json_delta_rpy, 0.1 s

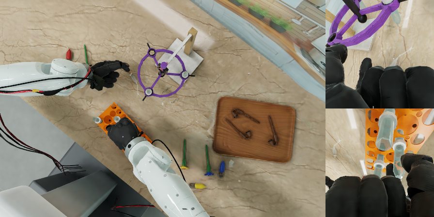R 294 16 99, -24 11 -96, -50 -87 2, 13, tips -23 -120 186, -7 -146 194, -24 -119 109, -11 -114 98, 0 -120 88. L 490 134 115, 69 -72 -2, 0 2 -100, 30, tips -44 132 201, -34 165 195, -32 128 106, -16 126 95, -5 130 83. Camera 352 -123 1292, 9 6 -99, 61 -79 0

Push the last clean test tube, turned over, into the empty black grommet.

{"right": {"position": {"x": 0.4, "y": 0.2, "z": 16.7}, "rotation": {"roll": 0.1, "pitch": 0.2, "yaw": -0.1}, "grip": 0.00}, "left": {"position": {"x": -15.4, "y": 0.0, "z": 9.3}, "rotation": {"roll": 0.5, "pitch": -3.1, "yaw": -1.7}, "grip": 0.35}}
